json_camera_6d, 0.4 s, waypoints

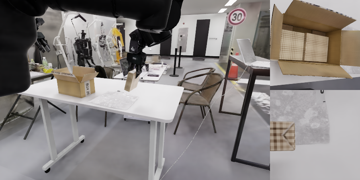R -5 -82 803, -13 78 61, 88 37 -29, 26. L -607 -272 1042, 56 82 12, -33 36 -87, 30. Camera 355, 0 -95 -31
{"right": {"position": [-0.005, -0.082, 0.803], "rotation": [0.455, -0.498, 0.738, 0.881, 0.370, -0.294], "gripper": 0.026}, "left": {"position": [-0.607, -0.272, 1.042], "rotation": [0.761, -0.447, -0.470, -0.330, 0.356, -0.874], "gripper": 0.030}}

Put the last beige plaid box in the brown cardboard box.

{"right": {"position": [-0.124, -0.142, 0.868], "rotation": [0.503, -0.486, 0.715, 0.823, 0.522, -0.224], "gripper": 0.023}, "left": {"position": [-0.607, -0.272, 1.042], "rotation": [0.762, -0.445, -0.470, -0.330, 0.357, -0.874], "gripper": 0.030}}
